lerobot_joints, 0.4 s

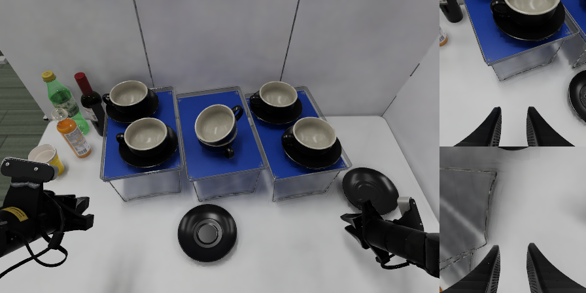R joints -19 77 -21 72 29 -21, 265 -297 97, 59 29 -76, -68 -35 -65, 22. L joints -1 46 -44 -9 50 13, 233 273 266, 65 -14 -75, -20 -98 1, 21. Camera 1 8 732, 61 0 -79, 0 -100 0
{"right_j1.pos": -18.8, "right_j2.pos": 76.9, "right_j3.pos": -21.0, "right_j4.pos": 72.2, "right_j5.pos": 29.3, "right_j6.pos": -21.4, "right_grip.pos": 22, "left_j1.pos": -1.3, "left_j2.pos": 45.6, "left_j3.pos": -43.9, "left_j4.pos": -9.1, "left_j5.pos": 50.0, "left_j6.pos": 12.8, "left_grip.pos": 21}

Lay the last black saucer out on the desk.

{"right_j1.pos": -36.8, "right_j2.pos": 88.1, "right_j3.pos": -27.0, "right_j4.pos": 74.0, "right_j5.pos": 40.2, "right_j6.pos": -39.4, "right_grip.pos": 22, "left_j1.pos": -1.3, "left_j2.pos": 45.6, "left_j3.pos": -43.9, "left_j4.pos": -9.1, "left_j5.pos": 50.0, "left_j6.pos": 12.8, "left_grip.pos": 22}
